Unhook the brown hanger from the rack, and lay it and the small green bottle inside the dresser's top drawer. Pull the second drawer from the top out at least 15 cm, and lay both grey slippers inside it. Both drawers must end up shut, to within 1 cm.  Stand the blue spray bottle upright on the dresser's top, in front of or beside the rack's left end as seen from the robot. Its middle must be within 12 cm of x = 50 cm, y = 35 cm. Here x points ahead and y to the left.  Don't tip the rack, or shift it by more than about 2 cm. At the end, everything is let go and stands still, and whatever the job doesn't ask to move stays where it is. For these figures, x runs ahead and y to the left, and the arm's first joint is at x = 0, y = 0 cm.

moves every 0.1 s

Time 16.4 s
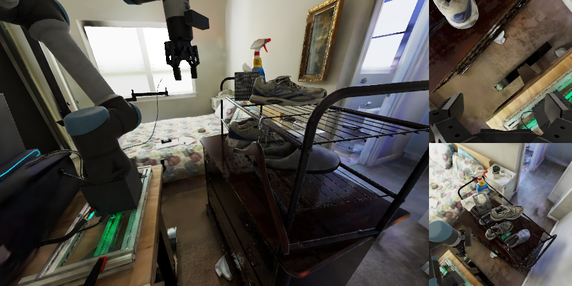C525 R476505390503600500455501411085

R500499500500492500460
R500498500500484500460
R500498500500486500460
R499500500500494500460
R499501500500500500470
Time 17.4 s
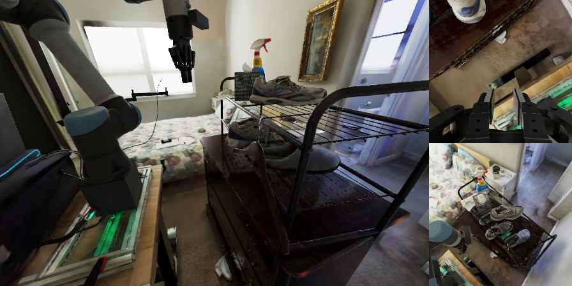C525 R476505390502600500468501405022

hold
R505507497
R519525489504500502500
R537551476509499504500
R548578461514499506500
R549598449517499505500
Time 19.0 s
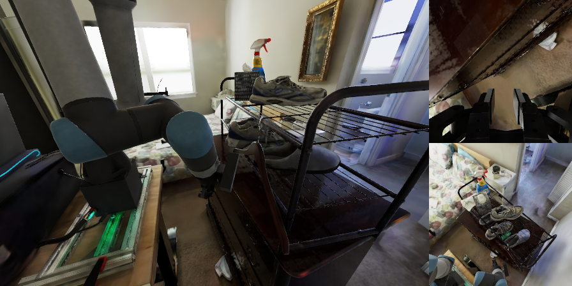C525 R495586349510586551469551420022

hold
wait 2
R502502499502500499500
R507507496504498498500
R514514490508496495500
R522523485511494493500
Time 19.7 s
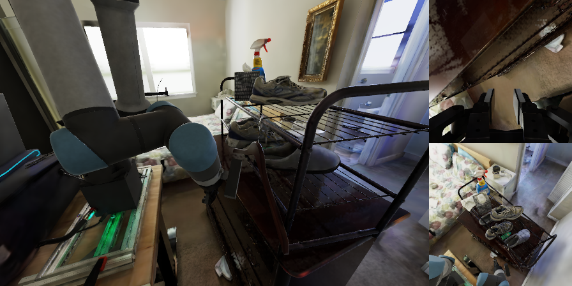C525 R498589347511582557473558423022

R527531480514494490500
R530540477515495487500
R530547474516496485500
R529554473516497483500
R526558474516498482500
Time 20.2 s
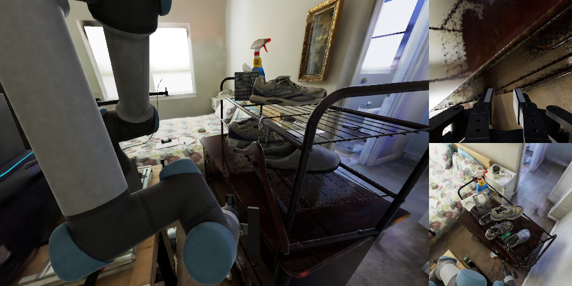C525 R511609337522561576494578438022

R521561476514500481500
R517561479512502482500
R513558483510504484500
R509550487508504487500
R505539491506504490500
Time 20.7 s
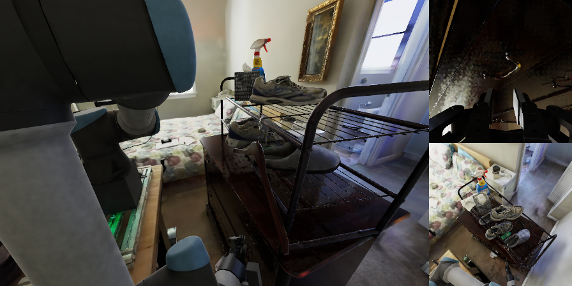C525 R518635329538540583513587452022

R503525494503502493500
R501511497501501497500
R500503499
hold
hold
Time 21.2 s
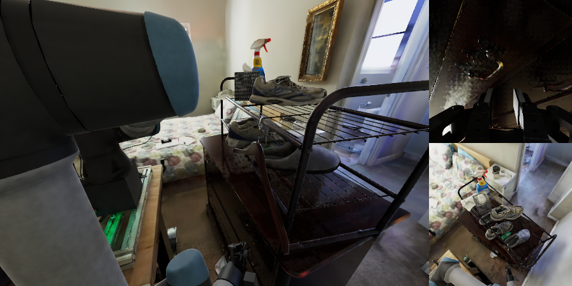C525 R518639328541537583516587454022

hold
R507499503
R521498512
R526498516
R517499511
R505500504
